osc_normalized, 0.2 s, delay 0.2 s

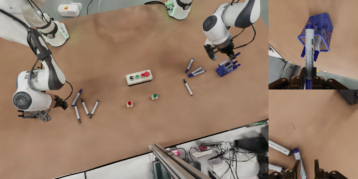R 561 -495 99, -19 -4 -98, -73 -66 17, 30. L 562 609 193, 30 69 -66, -95 16 -27, 15. Camera 827 -93 951, -26 7 -96, 24 97 0

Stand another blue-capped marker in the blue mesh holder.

[0.002, 0.027, -0.016, 0.047, -0.018, 0.046, 0.31, -0.012, 0.041, 0.020, 0.050, 0.028, -0.022, 1.00]
